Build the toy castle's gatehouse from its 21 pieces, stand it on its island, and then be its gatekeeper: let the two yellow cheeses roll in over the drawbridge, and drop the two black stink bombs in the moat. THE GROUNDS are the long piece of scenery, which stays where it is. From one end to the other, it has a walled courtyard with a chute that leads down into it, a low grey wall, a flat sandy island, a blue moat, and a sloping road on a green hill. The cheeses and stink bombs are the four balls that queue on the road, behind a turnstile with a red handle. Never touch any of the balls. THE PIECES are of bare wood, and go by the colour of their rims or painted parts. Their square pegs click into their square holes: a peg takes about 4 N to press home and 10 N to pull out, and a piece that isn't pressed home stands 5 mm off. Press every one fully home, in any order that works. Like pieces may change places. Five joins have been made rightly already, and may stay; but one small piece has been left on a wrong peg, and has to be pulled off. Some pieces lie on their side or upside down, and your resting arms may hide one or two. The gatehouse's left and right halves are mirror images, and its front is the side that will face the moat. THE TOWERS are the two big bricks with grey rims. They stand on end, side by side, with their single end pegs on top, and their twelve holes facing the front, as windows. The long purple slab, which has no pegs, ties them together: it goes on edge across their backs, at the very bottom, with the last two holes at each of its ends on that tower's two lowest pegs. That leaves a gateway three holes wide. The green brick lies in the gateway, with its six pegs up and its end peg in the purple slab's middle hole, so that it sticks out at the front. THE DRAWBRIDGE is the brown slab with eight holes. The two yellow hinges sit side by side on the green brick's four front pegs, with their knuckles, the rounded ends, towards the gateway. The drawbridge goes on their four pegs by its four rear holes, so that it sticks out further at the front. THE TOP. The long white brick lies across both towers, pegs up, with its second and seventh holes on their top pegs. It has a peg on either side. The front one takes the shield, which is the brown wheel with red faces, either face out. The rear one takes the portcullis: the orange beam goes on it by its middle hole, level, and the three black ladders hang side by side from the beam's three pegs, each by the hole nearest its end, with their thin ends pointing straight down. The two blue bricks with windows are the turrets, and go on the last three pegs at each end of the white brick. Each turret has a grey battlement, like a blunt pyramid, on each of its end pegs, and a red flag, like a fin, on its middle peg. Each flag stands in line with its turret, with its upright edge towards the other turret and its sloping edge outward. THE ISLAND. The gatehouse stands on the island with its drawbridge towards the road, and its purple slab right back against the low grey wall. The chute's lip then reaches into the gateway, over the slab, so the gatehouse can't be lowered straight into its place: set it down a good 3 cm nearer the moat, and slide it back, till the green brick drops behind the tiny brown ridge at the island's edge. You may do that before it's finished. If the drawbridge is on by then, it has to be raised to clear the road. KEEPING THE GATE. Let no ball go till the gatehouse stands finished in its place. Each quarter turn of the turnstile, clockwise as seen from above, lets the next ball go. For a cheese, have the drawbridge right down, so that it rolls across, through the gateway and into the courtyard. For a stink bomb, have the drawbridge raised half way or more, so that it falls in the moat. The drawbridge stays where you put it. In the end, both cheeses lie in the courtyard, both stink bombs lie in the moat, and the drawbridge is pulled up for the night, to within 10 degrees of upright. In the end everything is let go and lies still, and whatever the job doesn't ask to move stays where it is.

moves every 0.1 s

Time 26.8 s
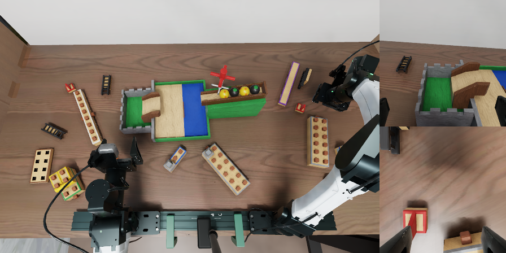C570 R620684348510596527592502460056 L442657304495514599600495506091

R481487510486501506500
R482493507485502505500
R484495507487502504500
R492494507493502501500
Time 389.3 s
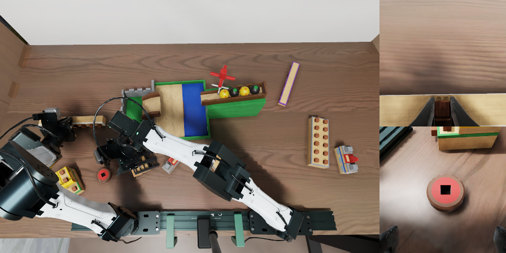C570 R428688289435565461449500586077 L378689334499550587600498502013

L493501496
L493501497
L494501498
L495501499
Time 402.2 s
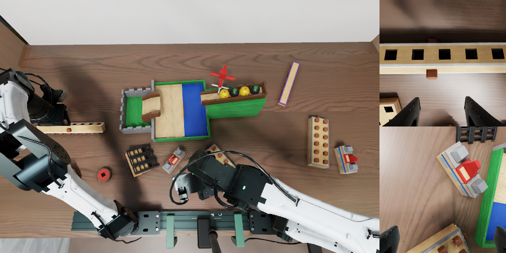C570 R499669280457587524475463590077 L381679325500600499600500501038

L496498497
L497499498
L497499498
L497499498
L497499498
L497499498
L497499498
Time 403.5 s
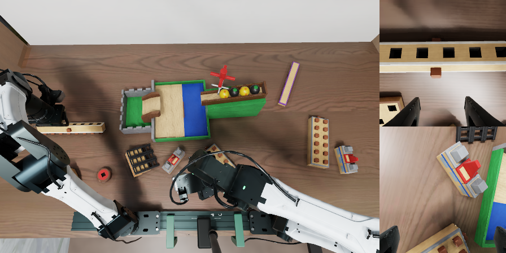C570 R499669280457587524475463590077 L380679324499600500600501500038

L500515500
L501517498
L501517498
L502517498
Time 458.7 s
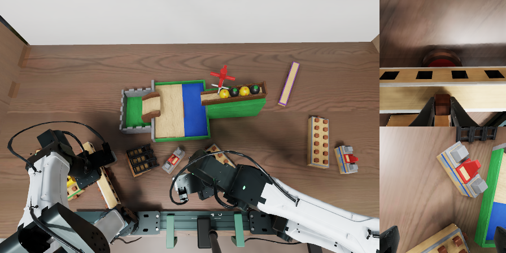C570 R499669280457587524475463590077 L415686281501600500553500415013

L503504498
L504504498
L504506498
L503507498
L502507497
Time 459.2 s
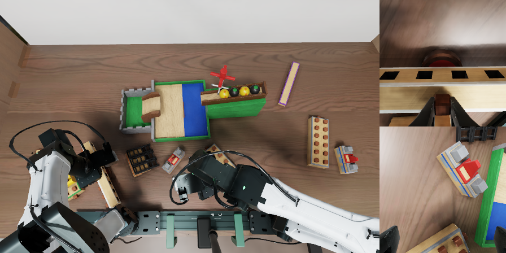C570 R499669280457587524475463590077 L416686282501600500553500415013

L503507495
L503505495
L503505496
L502504496
L502504496
L502504496
L502504496
L502504496
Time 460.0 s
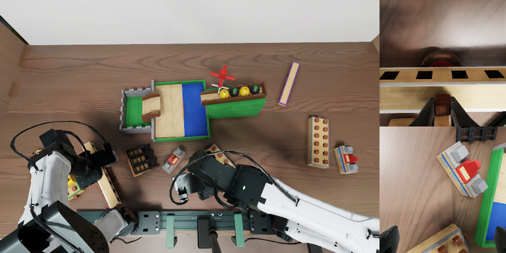C570 R499669280457587524475463590077 L416687281501600500553500415013

L502504496
L501503497
L501502498
L501502498
L501502498
L501502498
L501502498
L501502498
L501502498
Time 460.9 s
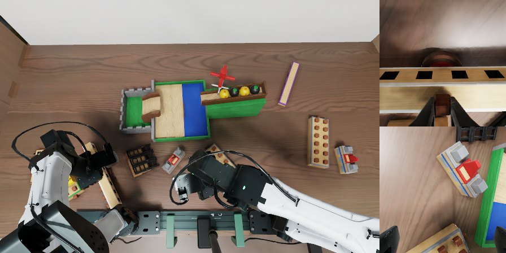C570 R499669280457587524475463590077 L416687281501600500553499415013

L501501498
L501501498
L501501498
L500505499
L500509500
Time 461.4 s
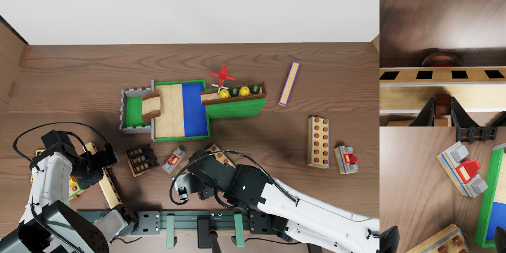C570 R499669280457587524475463590077 L416688281500600500553500415013

L500508500
L501508499
L501510499
L501511499
L502513498
L501512498
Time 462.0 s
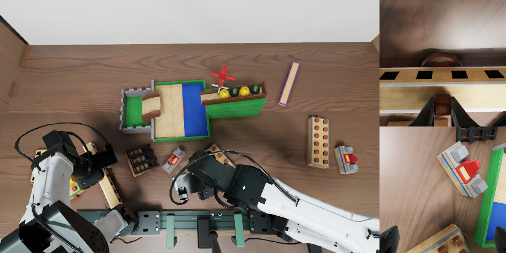C570 R499669280457587524475463590077 L416688281500600500553500415013

L501511499
L501511499
L501511499
L501507499
L500504499
L500502500
L500500500
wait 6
L500499500500500499490
L500498500500500500490
L500498500500500500527
L500498500500500500527
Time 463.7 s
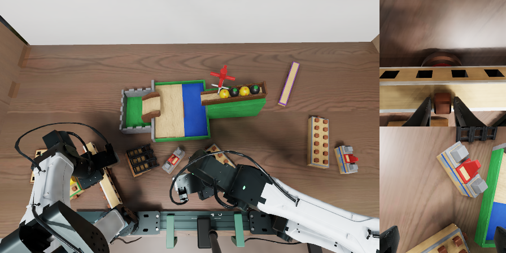C570 R499669280457587524475463590077 L416688281500600500553500415029

L500498500500500500519
L500498500
L499498501
L499498501
L499498501
L499498501
L499498501
L499498501
L499498501
L499498501
L499498502
L499498502
L499498502
L499498502
L499498502
L499498502
L499498502
L498498502
L498498502
L498498502
L498498502
L498498502
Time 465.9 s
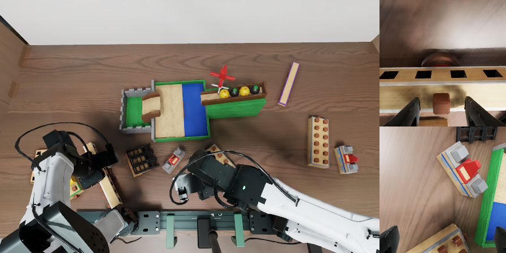C570 R499669280457587524475463590077 L416688281500600500553500415039

L498499501
L499499501
hold
L499491500
L499483500
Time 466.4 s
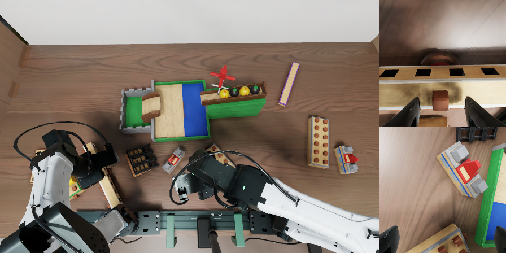C570 R499669280457587524475463590077 L417686281500600499553499415039

L501477504500496501500
L503475508499492502500
L508480511497485503500
L510484512496479505500
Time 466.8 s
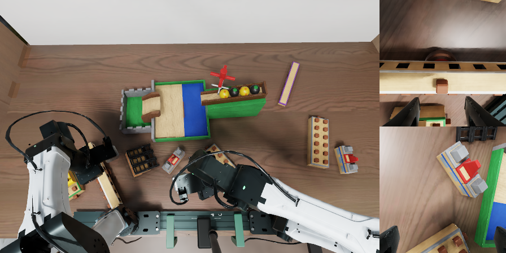C570 R499669280457587524475463590077 L419678284499600498558498418039

L512490511495474506493
L512494509495472507493
L512497508495470507500
L512498508495470508500
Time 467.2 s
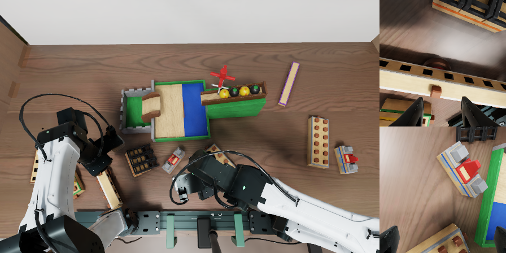C570 R499669280457587524475463590077 L425675287495600493575499433032

L512499508496470510500
L513499508497470511500
L513500507498470512500
L512500508499470512500
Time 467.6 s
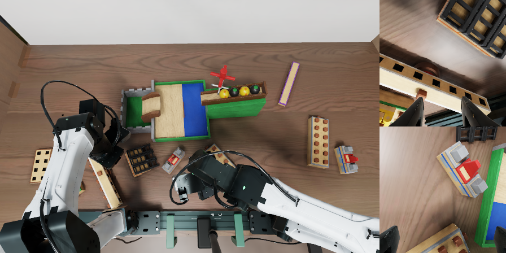C570 R499669280457587524475463590077 L432673290489599488589505454032

L512501507500471513500
L512501507501471514500
L513502507503472514500
L512502507504472515500
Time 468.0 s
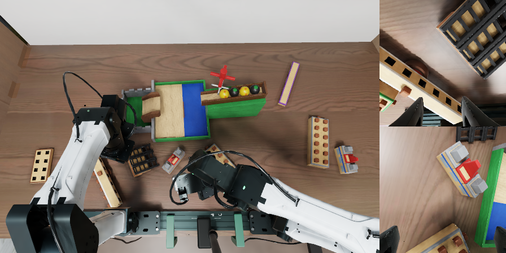C570 R499669280457587524475463590077 L438673292481597486596516476032

L513502506506472515500
L513503506507473515500
L512503505508473515500
L512504505509473516500
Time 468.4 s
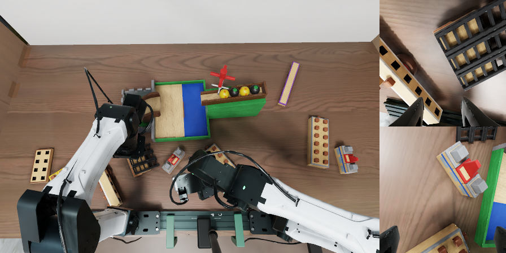C570 R499669280457587524475463590077 L445673294472595487596528500032

L512505505511474516500
L512505505512475515500
L510507504513476514500
L509508504514477514500
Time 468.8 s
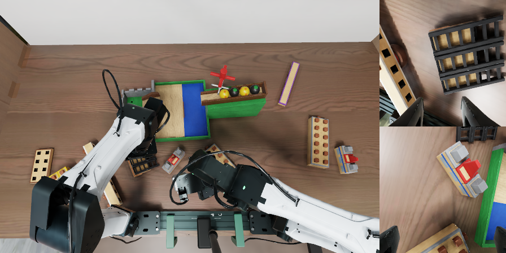C570 R499669280457587524475463590077 L451675294464593490590538523032

L503507504510483511500
L500509503509486509500
L498511503508488508500
L498512501507491508500
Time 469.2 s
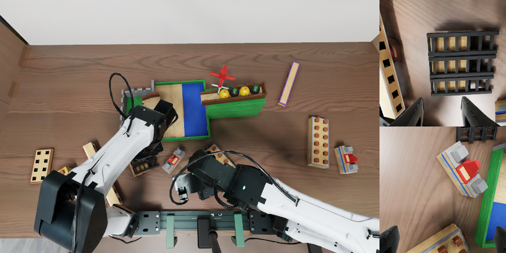C570 R499669280457587524475463590077 L453676296460591494583539540032

L494514498503494507500
L490516495501496506500
L488517494499498506500
L488517493498499506500
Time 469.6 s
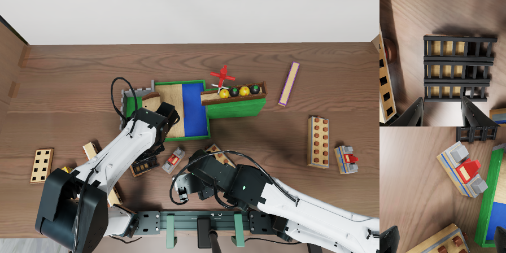C570 R499669280457587524475463590077 L453678296459591497581538544032

L488514494497499506500
L489511494497499505500
L490510494497499505500
L491509494497500505500
L491509494497500505500
L491509494497500505500
L490509494497500505500
L490509494497499505500
L490509494497500505500
L491509494497500505500
L491509494497500505500
L491509494497500505500
L490509494497500505500
L490509494497499505500
L490509494497499505500
L491509494497500504500
L491509495497500504500
L491509494497500505500
L491509494497500505500
L491509494497500504500
L491509494497500504500
L491509494497500505500
L491509494497500505500
L491509495497500504500
L491509495497500504500
L491509494497500504500
L488516493498502504500
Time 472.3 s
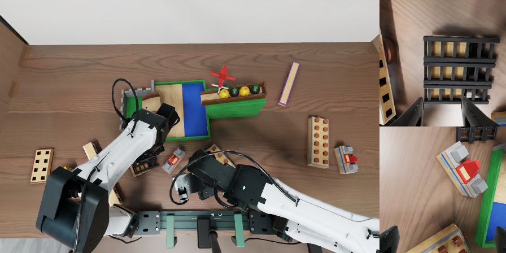C570 R499669280457587524475463590077 L453679296458591497581539545032

L486522491498504504500
L485520490497505504500
L484516491497504504500
L484514494497504504500
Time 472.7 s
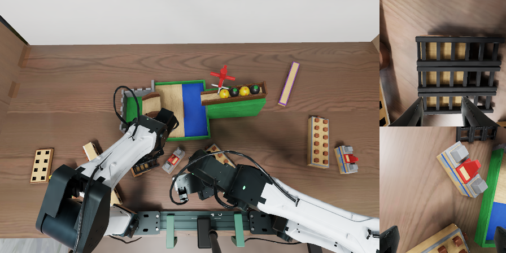C570 R499669280457587524475463590077 L452685295458591498582538543032

L484513494497503504500
L484513493497503504500
L485512493497503504500
L485512493497502505500
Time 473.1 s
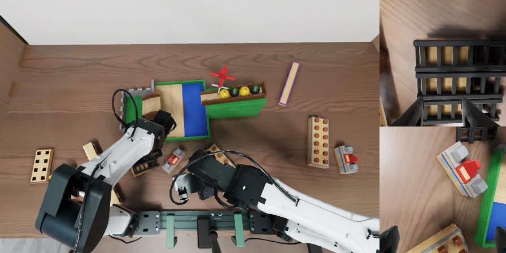C570 R499669280457587524475463590077 L450687295459591499583538542032

L486512493498502505500
L486512493497502504500
L486509492497501504500
L488507493497501504500
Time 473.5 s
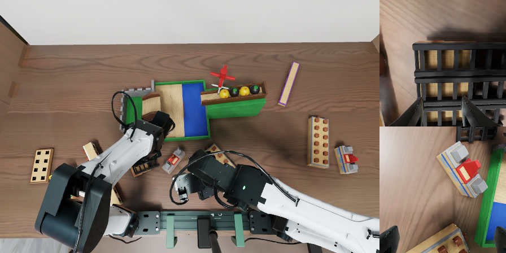C570 R499669280457587524475463590077 L449689295458591499583538541032

L489507493497501504500
L489506493497501504500
L489506493497501504500
L489506493497501504500
L489506493497501504500
L489506493497501504500
L492505495498501504500
